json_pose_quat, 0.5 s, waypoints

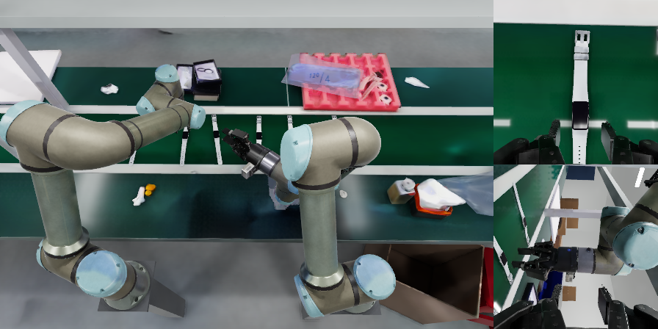R 466 49 229, 61 79 0, 0 0 100, 44. L 618 255 58, -1 0 -100, 0 -100 0, 49. Camera -161 -36 1083, 51 1 -86, 1 -100 -1
{"right": {"position": [0.466, 0.049, 0.229], "rotation": [0.228, 0.230, 0.669, 0.669], "gripper": 0.044}, "left": {"position": [0.618, 0.255, 0.058], "rotation": [0.001, -1.000, -0.001, 0.003], "gripper": 0.049}}

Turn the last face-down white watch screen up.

{"right": {"rotation": [0.228, 0.231, 0.669, 0.668], "gripper": 0.043}, "left": {"position": [0.600, 0.254, 0.136], "rotation": [-0.001, -1.000, -0.001, 0.001], "gripper": 0.050}}
